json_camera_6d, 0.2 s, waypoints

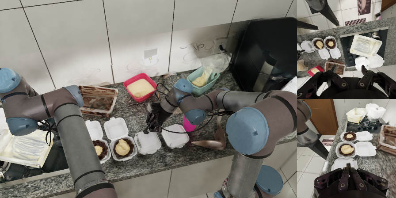R -9 154 1299, -52 68 51, -32 -71 63, 0. L -419 46 1071, -2 32 95, -100 4 -4, 88. Camera 1214, 0 -63 -78
{"right": {"position": [-0.009, 0.154, 1.299], "rotation": [-0.792, -0.168, -0.587, -0.315, -0.711, 0.628], "gripper": 0.000}, "left": {"position": [-0.419, 0.046, 1.071], "rotation": [0.054, 0.945, -0.323, -0.998, 0.043, -0.040], "gripper": 0.088}}

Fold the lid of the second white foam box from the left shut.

{"right": {"position": [-0.067, 0.101, 1.341], "rotation": [-0.796, -0.096, -0.598, -0.346, -0.738, 0.579], "gripper": 0.000}, "left": {"position": [-0.420, 0.046, 1.070], "rotation": [0.055, 0.945, -0.324, -0.998, 0.044, -0.041], "gripper": 0.087}}
